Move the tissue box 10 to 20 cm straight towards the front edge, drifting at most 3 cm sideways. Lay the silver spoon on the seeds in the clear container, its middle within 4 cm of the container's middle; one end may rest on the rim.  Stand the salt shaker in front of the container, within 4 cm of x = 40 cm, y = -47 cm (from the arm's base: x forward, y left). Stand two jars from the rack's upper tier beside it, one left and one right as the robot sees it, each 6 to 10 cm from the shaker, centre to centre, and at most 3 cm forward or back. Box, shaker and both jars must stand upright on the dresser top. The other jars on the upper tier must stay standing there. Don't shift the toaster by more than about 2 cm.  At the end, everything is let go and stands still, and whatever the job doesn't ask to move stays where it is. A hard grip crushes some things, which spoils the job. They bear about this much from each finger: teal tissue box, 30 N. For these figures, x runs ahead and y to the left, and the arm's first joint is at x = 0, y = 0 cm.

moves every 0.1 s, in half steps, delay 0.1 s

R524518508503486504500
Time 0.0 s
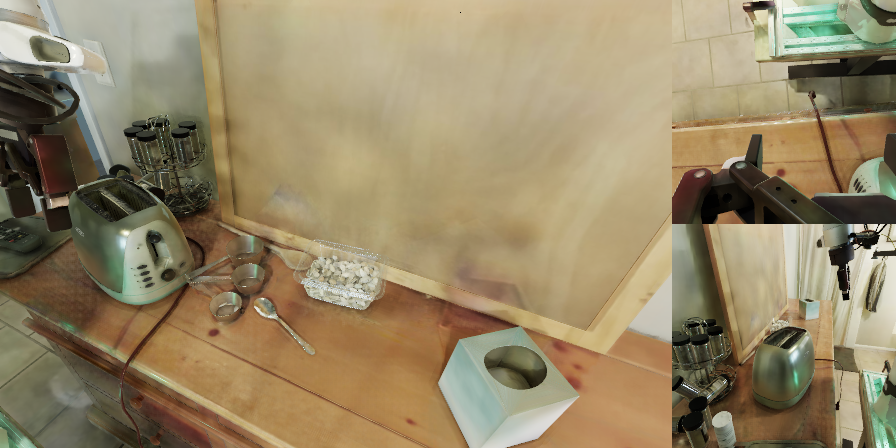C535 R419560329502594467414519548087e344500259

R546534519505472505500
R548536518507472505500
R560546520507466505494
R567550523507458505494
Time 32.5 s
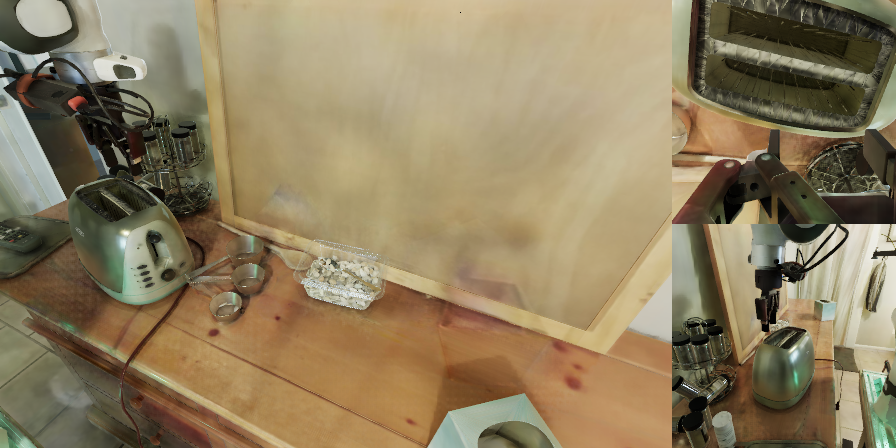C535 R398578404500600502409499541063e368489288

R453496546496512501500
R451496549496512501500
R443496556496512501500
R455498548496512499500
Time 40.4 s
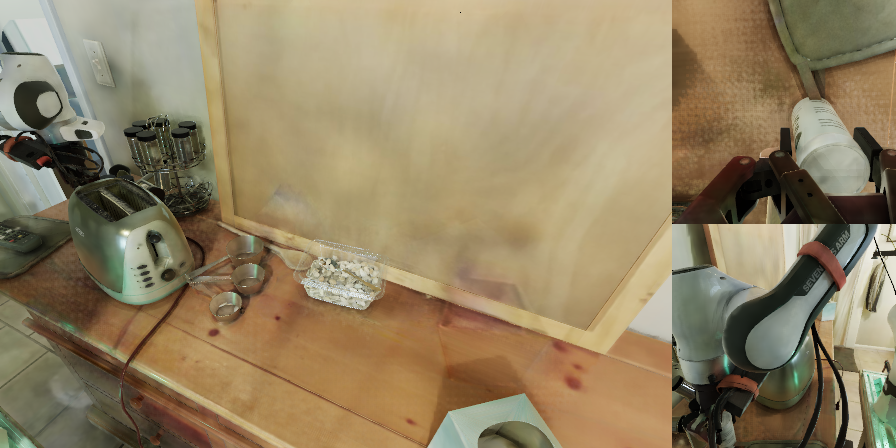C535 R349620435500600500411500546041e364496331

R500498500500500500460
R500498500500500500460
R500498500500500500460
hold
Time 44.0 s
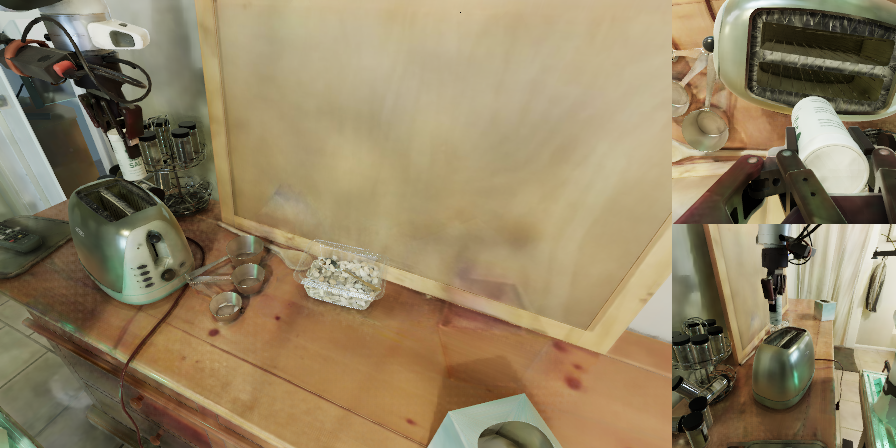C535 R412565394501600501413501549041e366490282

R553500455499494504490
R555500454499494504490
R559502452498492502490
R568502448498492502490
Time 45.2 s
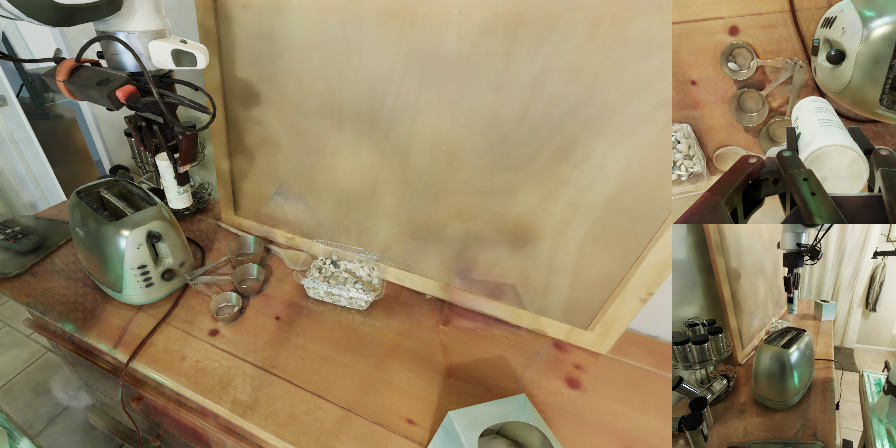C535 R441567374500600500413500549041e368490279

R562514469500494502490
R568518472500494502490
R575520473500492500490
R586522469502492500490
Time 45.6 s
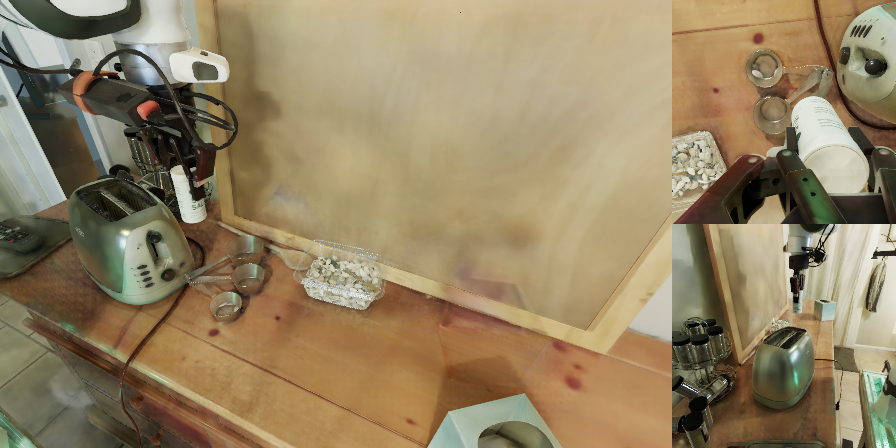C535 R449570368500600500413500549041e369490279

R574518479502492500490
R575520477502494500490
R577522477500494500490
R586524471500494500490
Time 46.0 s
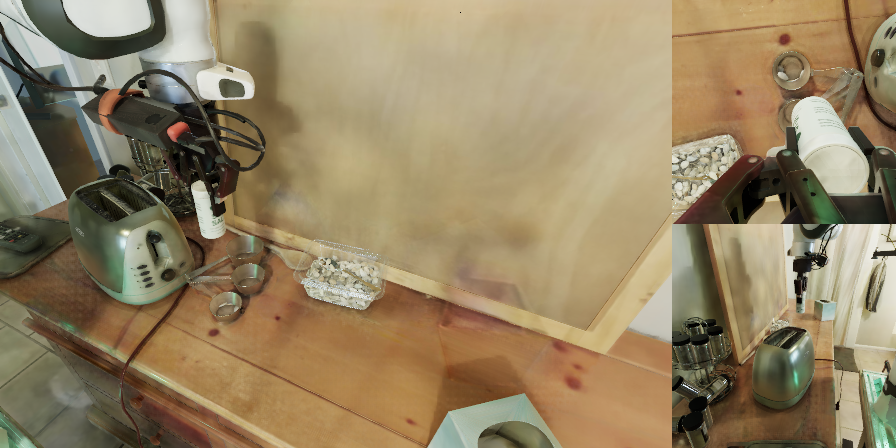C535 R458573362499600500413500549041e371490281

R573520478500494500490
R577522477500494500490
R579524477502492500490
R589528473502492500490
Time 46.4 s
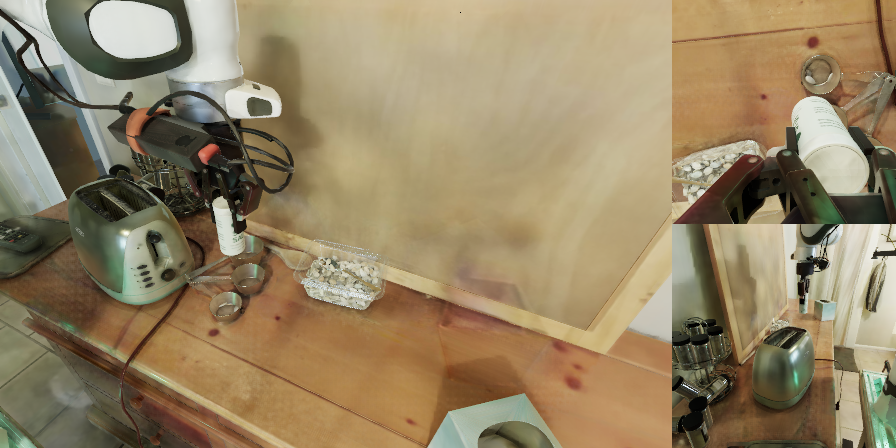C535 R470577355500600499412500548041e374489285

R574522479502494500490
R576524481
R578524481504494501490
R587528477504494501490
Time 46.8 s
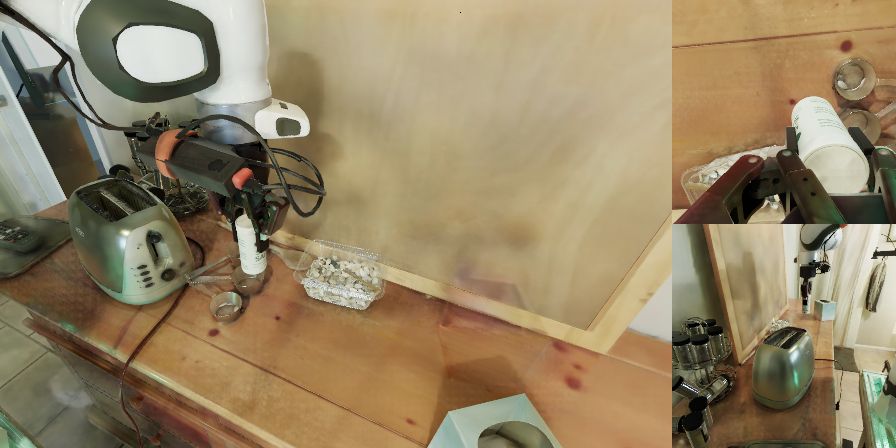C535 R478580350500600498412501548041e377489289

R574522483504496501490
R578524481
R582524480
R591526475502494500490
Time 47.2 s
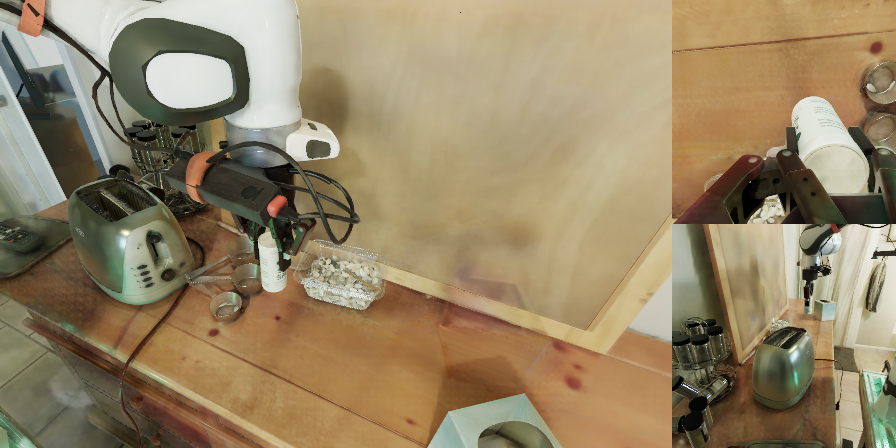C535 R487584344499600499412500548041e381490295

R578522481502494500490
R582524480
R586524479502494498490
R595528474502494498490
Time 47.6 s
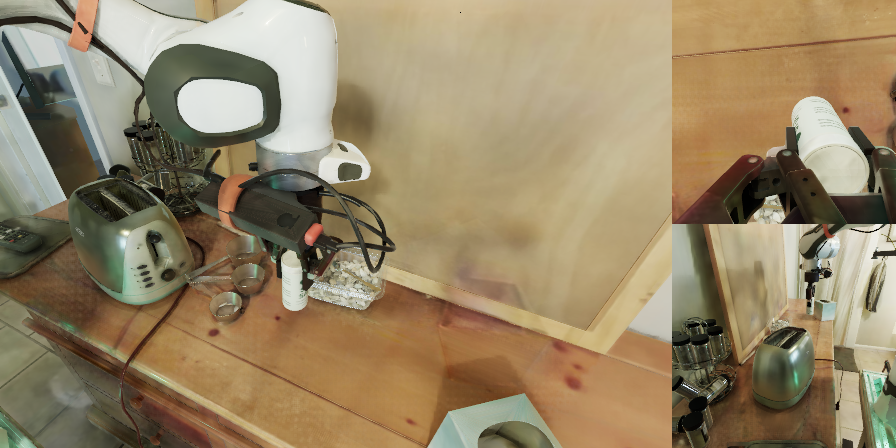C535 R496588339499600499412499548041e386491302

R582522480
R582532480
R582540482502494498490
R588546479504494497490
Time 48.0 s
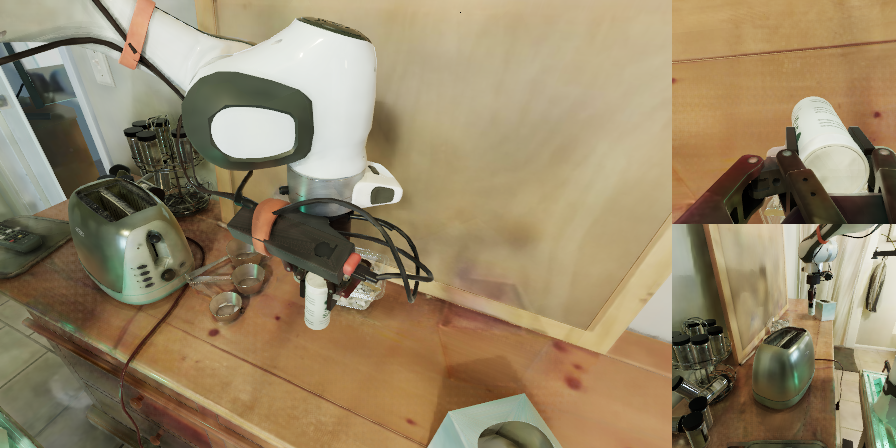C535 R505593333499600499412499548041e393494309

R578564481502494498490
R567580489502494498490
R553586499501494496490
R540566507501494496490
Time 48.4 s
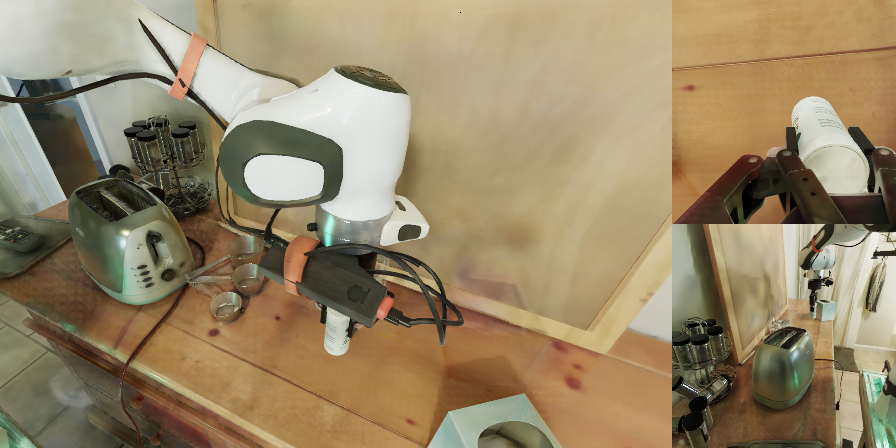C535 R513603328498600499412499548041e400498315

R531556513501494496490
R523546514504494497490
R521542515506494497490
R518538513506494497490
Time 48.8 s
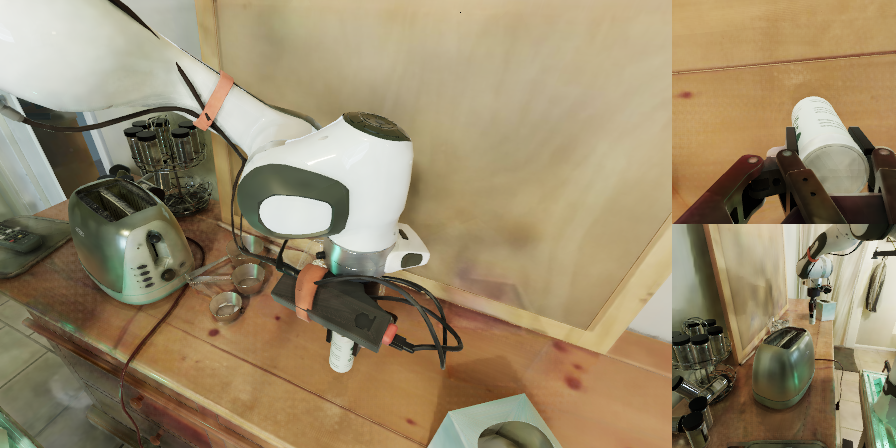C535 R514612328498600498412499548041e404502319

R518534511505494495490
R516528511505494495490
R513524514505496495490
R510522512506496497490
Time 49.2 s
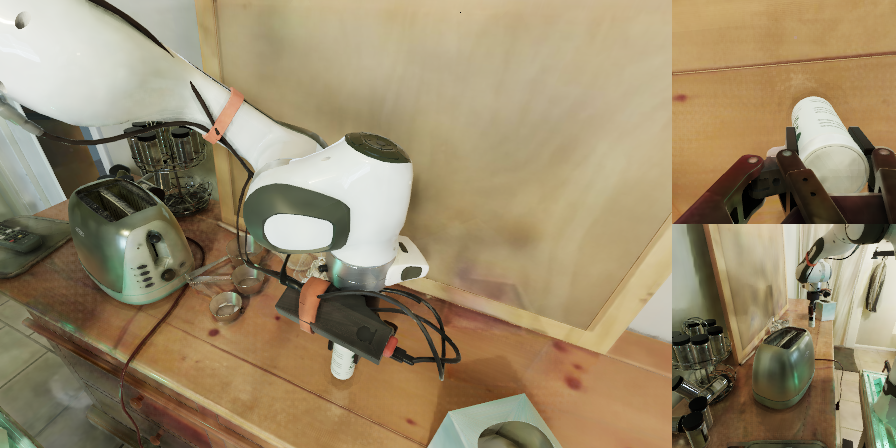C535 R515616328498600498412499548041e406503320

R510522512506496497490
R512522512505494495490
R512518510505494495490
R510512511505494495490
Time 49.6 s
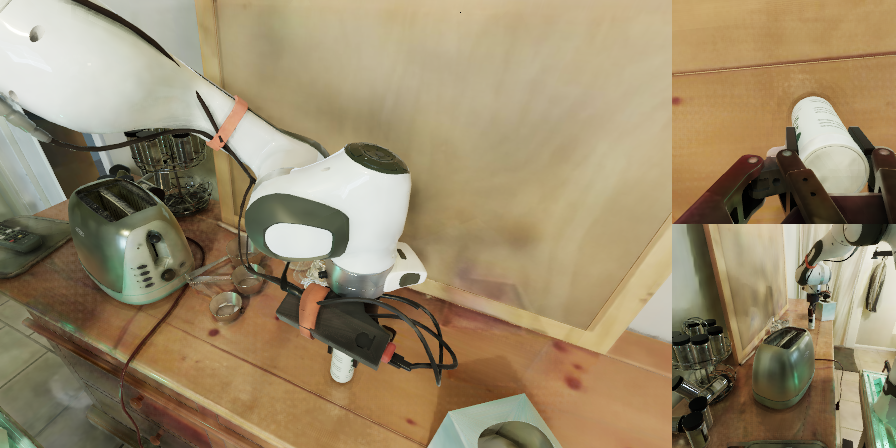C535 R515619328498600498412499548041e407504321

R510506511506494497490
R510502512506496497490
R510502512506496497490
R510502512506496497490
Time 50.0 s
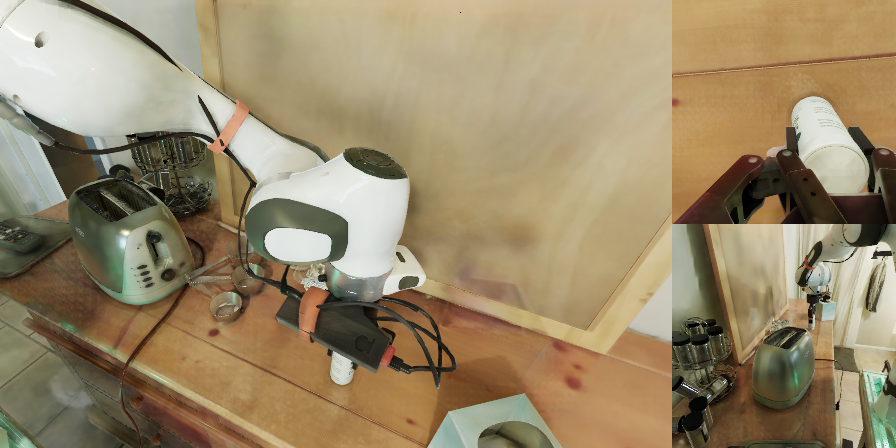C535 R515620329498600499412499548041e407504321

R510502511504496497490
R509502507
R507500503
R504500501
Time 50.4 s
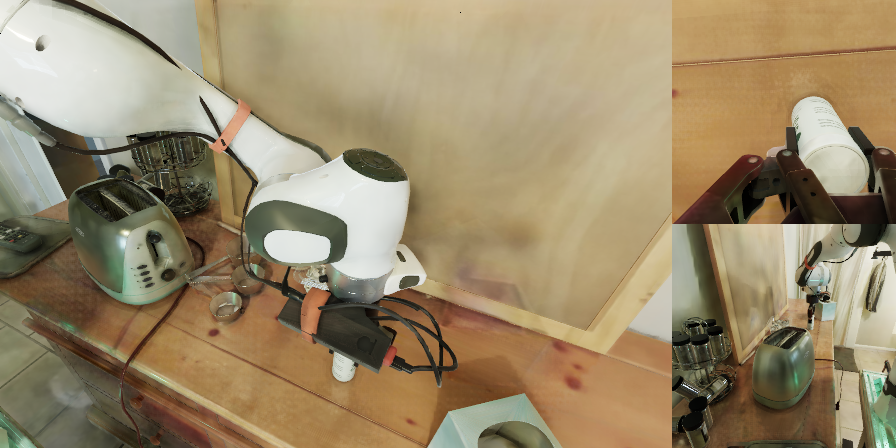C535 R516620330499600500411499546041e408504321

R504500501
hold
hold
hold
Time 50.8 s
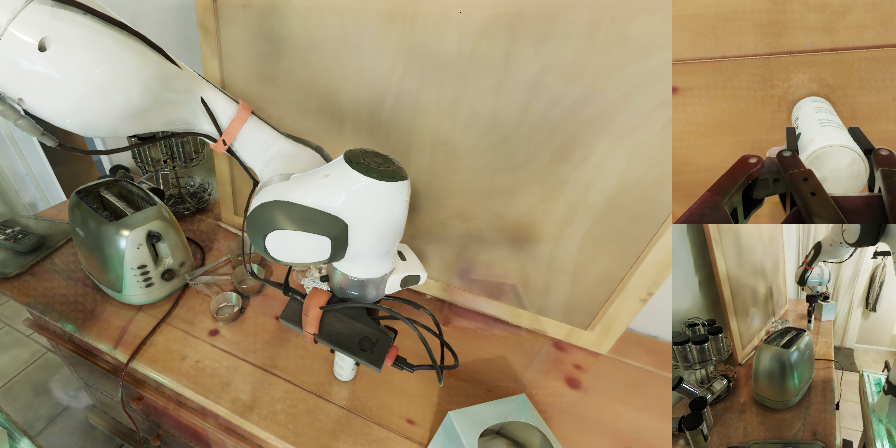C535 R516620330500600500411499546041e408505321

hold
hold
hold
R498500498500500500520
R498500498500500500520
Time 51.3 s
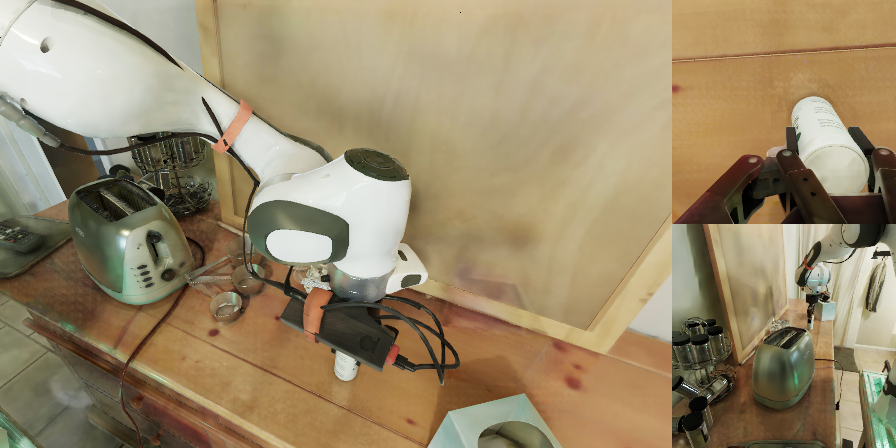C535 R517620330500600500411500546041e408505322

R498500498500500500520
R498500498500500500514
R498500498500500500506
hold
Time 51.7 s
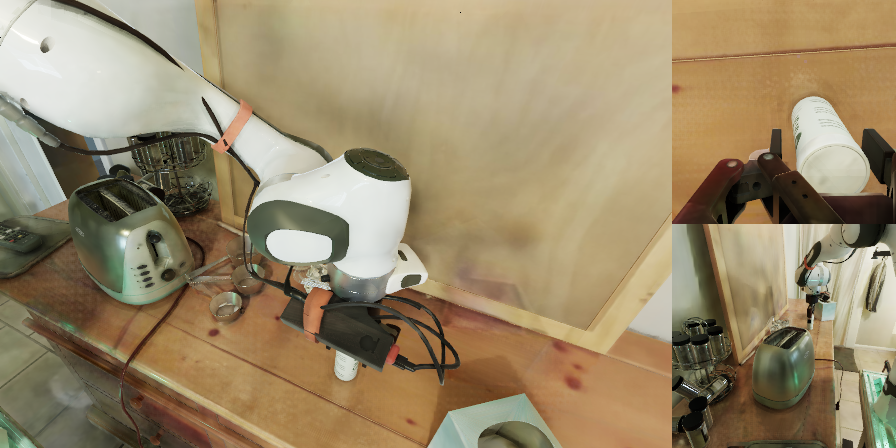C535 R517620330500600500411500546061e408505321

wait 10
R498452500
R498404500
R495374505500494500500
R483360509498490502500
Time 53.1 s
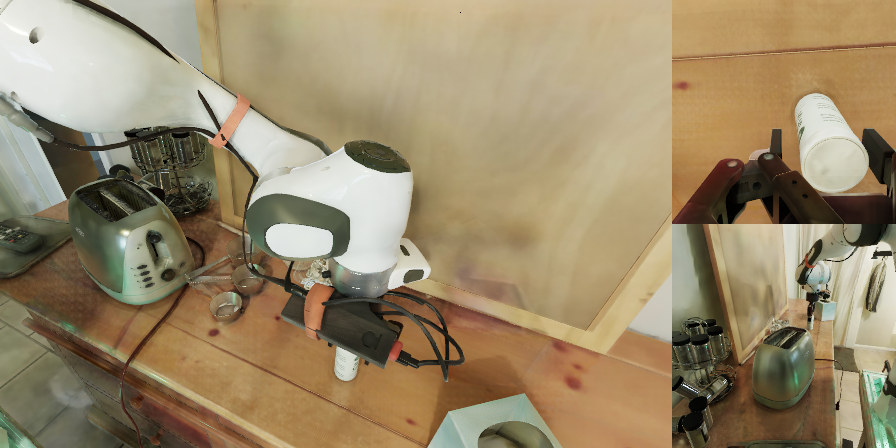C535 R518613330501600501411501545061e405503319

R469374519498490502500
R456396528497490505500
R440422541497490505500
R429440548495490505500
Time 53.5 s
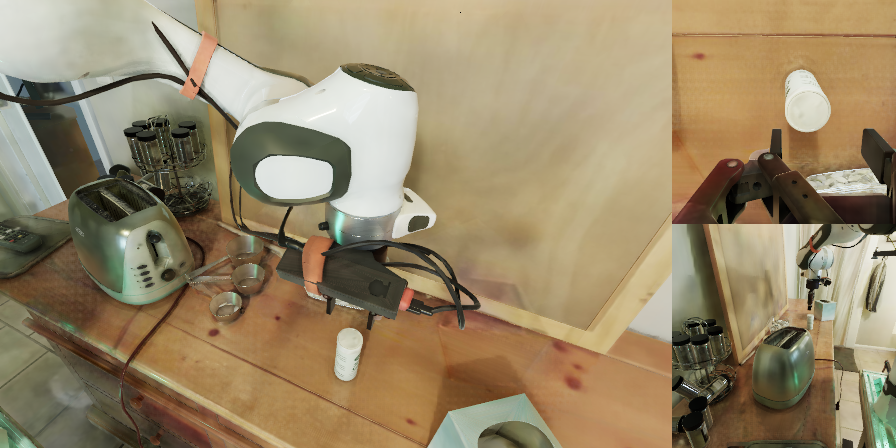C535 R514595335501600502407501537061e398497314

R436460539495494505500
R428470543494494503500
R422474546496494503500
R415472551496494503500
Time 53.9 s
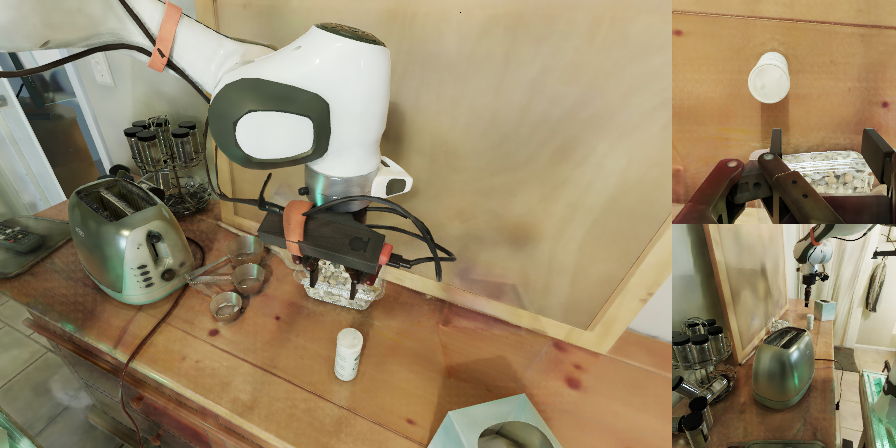C535 R507592341501600501405500532061e394495311

R430474540
R430472540496496503500
R425472539496496503500
R419470546496494503500
